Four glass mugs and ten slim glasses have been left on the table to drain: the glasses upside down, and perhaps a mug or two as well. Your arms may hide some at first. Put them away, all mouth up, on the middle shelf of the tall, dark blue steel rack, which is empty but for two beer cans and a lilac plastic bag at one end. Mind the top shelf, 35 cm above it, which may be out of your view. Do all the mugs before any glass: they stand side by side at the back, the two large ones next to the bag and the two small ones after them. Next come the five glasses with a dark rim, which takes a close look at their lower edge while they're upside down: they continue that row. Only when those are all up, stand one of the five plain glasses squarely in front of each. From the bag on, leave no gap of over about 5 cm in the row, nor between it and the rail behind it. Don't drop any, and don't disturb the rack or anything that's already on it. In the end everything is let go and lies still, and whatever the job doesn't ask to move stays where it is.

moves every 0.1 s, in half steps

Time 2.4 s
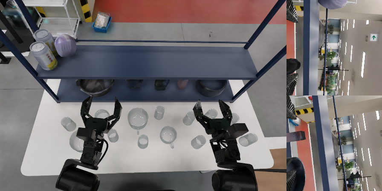C560 R576658344493501600599514507095e572651192 L466649342510486599599496489095e435654195

R517500488494486495500 L487498487483504502500
R536498477488474493500 L474496478467508507500
R577492453479458481500e658444478 L441482442453518514500e386456467
R593494433471444475500e690414483 L421484413438526518500e365444481
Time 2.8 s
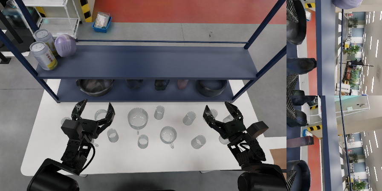C560 R584658336468514594594512531095e589645190 L459652335520517596598495481095e422648190

R611492416471446465500 L404480395449532524500
R609496408472454468500 L397486382454534523500e392424467
R601500399472462471500 L383498387469528524500
R596500395475470470500 L391506393477528520500
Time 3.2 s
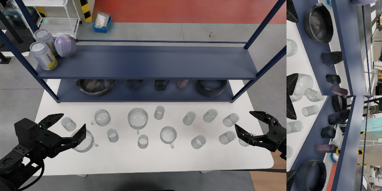C560 R603657316445540573580502560095e614625186 L442651311539548579590498456095e402633181

R585502391477478474500 L399524386479526517500
R577500390477484477500 L400526387483526515500
R562502404480490480500 L414532395483522512500
R551500418485494483500 L425528411485516509500
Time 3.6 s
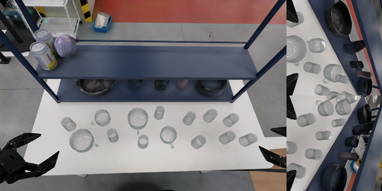C560 R617657295444558559573500568095e619613178 L425655289549559564579500439095e399615165

R533500442490496490500 L448520437491512505500
R523502460493500492500 L460514457494508505500
R510500480 L479506478
R503500492 L491504493
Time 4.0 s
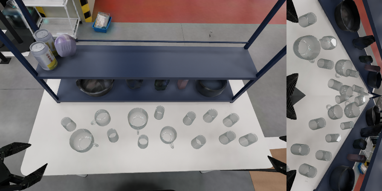C560 R621657288447563557573499569095e618610175 L419657282550563559576500435095e400610160

hold
hold
hold
L495512519501482498500
L494522541502466497500
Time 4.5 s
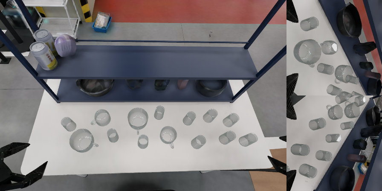C560 R621657288447563557572500569095e618610174 L417659285544563564582500443095e403613161

L504538566506442495490
L507550589511420496490
L537556589512408494484
L557556590515402494488
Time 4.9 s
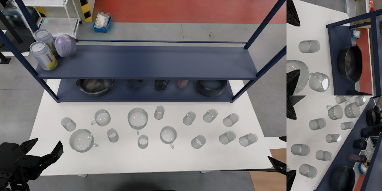C560 R621657288447563557573500569095e618610174 L414671300499558581600504499082e418633166

L601556566515394494487e700628574
L641556543512388494492e704594582
L674550501508400493493e653562573
L710542468503412492500e608546579
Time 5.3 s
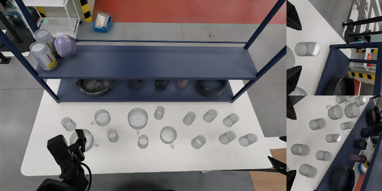C560 R621657288447563557573500569095e618610174 L427679305451552570583502556071e444648177

L704528446501434493500e571532568
L686518436501454493500e553524556
L637512454499478494500e535514537
L576508480500494497500
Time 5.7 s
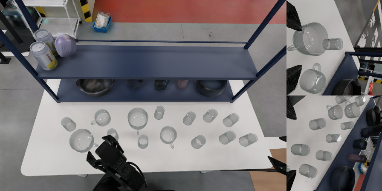C560 R621657288447563557573500569095e618610174 L455683295435554553563500577070e454652186

L523500493
L510500500
hold
hold
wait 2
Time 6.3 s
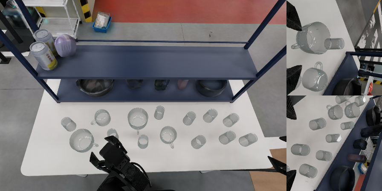C560 R621657288447563557573500569095e618610174 L457683294435554553563500578070e454653187

L500518500505498506484
L500538500512498514484
L500560500512502520468
L496568502514502524475
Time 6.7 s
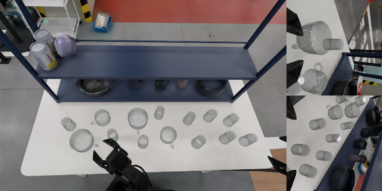C560 R621657288447563557573500569095e618610174 L456690295429541556561499579046e454653188

L483566512513502523475
L474562520511502519486
L469542524510500513492
L473530522505500509500
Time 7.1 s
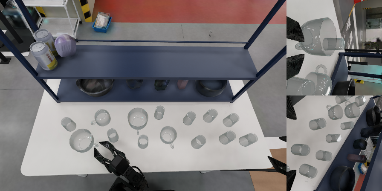C560 R621657288447563557573500569095e618610174 L452701298425529560562499578027e453655194

L485512513
L494502505e488502509
Le489502504
hold
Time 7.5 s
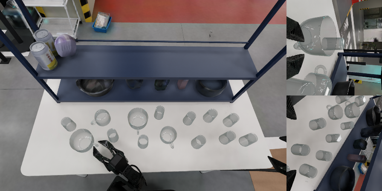C560 R621657288447563557573500569095e618610174 L451702299425527560562500578027e452655196

hold
hold
hold
L497500500500500500473
L500500500500500500473
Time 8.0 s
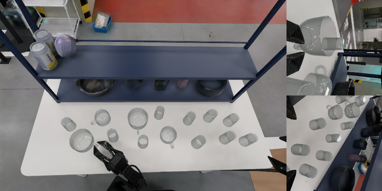C560 R621657288447563557573500569095e618610174 L450702299425527560562500578015e452655196

L500500500500500500483
L500500500500500500489
L500500500500500500489
L500500500498500499489
L502474501498504499490
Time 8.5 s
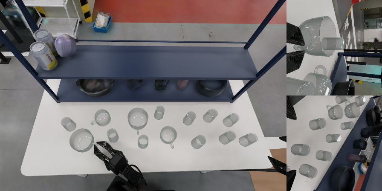C560 R621657288447563557573500569095e618610174 L450701299425528560562500578011e451655195

L500448503500508500490
L501410508503516500490
L502384514500522500490
L501370528501528498490
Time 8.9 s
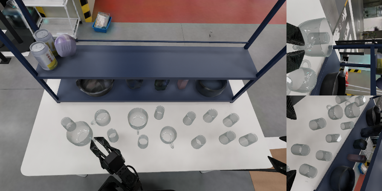C560 R621657288447563557573500569095e618610174 L451683302433529569572501569011e442653190

L500366543504532498490
L496364560504536498490e447492500
L494362574503542500490e448496521
L482362579503548500490
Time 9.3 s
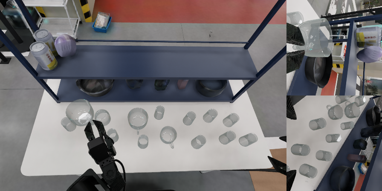C560 R621657288447563557573500569095e618610174 L453660315459532586590501543010e428651191

L473358588506554499490
L441366586509566502490
L414376582510576503490
L389412561509568507490e340384495
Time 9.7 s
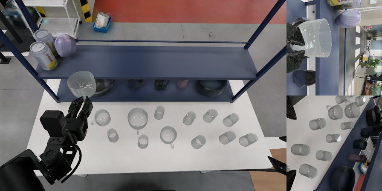C560 R621657288447563557573500569095e618610174 L448639330511530595599497490010e405641198

L386440546509560507490e378388484
L412476528504544505490e427420486
L430490519502530504490e457448497
L460496509502512501490
